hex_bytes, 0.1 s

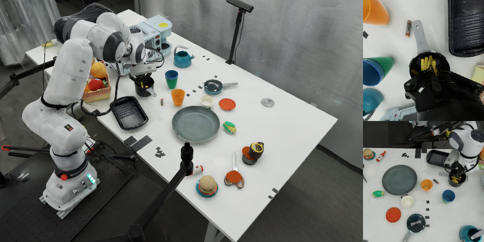R -231 1048 1251, 0 100 1, -95 0 -32, 11. Camera 1110, 0 74 68, 100 0 0

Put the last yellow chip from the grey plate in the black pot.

8008008007F1808802B85
